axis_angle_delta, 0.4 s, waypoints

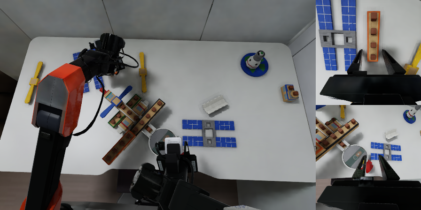R 243 -38 123, 75 -12 -65, 7 -96 25, 32. L 551 249 22, 45 21 -87, 42 -91 0, 53. Camera 178 23 690, 32 2 -95, 8 -100 0

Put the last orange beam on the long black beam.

right gripper: 3.3
left position: 0.1 0.0 -0.9; rotation: 0.13 0.96 -0.26 0.3; gripper: 1.3
